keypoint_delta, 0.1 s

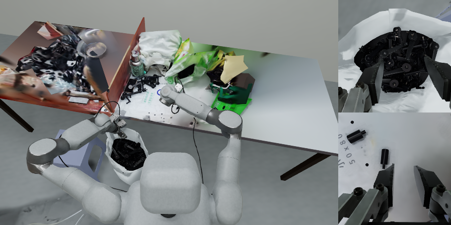R 95 1084 789, 27 89 36, 81 -1 -59, 27. L -290 1231 640, 20 96 21, 73 0 -69, 49. Camera 1173, 1 83 56, 100 -2 0

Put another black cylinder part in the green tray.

R460502510502502500504503487 L500500500503500497497500503
